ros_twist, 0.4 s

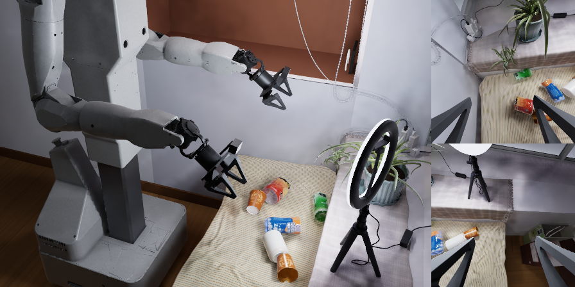R 604 -295 468, 80 -8 -59, 1 -99 15, 89. L 589 292 437, 76 9 -65, -2 -99 -15, 89. Base. Camera 933 -1278 1323, -31 77 -56, 93 37 0

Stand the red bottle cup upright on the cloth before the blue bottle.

right_twist: {linear: {x: 0.000, y: 0.000, z: -0.070}, angular: {x: 0.00, y: 0.00, z: 0.00}}
right_gripper: {position: 0.090}
left_twist: {linear: {x: 0.000, y: 0.000, z: -0.070}, angular: {x: 0.00, y: 0.00, z: 0.00}}
left_gripper: {position: 0.089}
cmd_vel: {linear: {x: 0.000, y: 0.000}, angular: {z: 0.000}}
